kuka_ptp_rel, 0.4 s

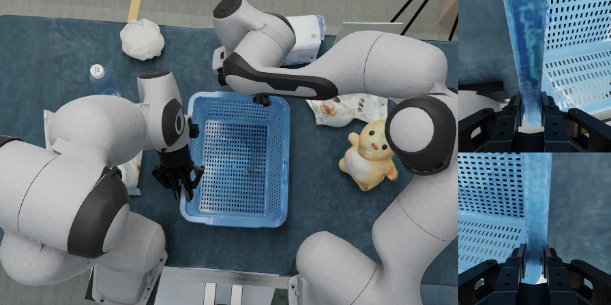R joints 153 -47 -112 -114 -52 99 -79, 447 -12 109, -16 -35 -92, 96 15 -23, 17. L joints -5 -13 -8 -170 -28 120 -38, 152 141 109, -58 -26 -77, 13 -96 23, 17. Camera -67 -15 1288, 28 5 -96, 20 -98 0

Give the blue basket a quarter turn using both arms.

R: PTP_REL {A1 -1.00, A2 -2.38, A3 1.81, A4 0.46, A5 -1.93, A6 -2.07, A7 1.24}
R: GRIP(0.2)
L: PTP_REL {A1 0.52, A2 0.17, A3 -0.55, A4 0.09, A5 -0.15, A6 -0.11, A7 0.22}
L: GRIP(0.0)
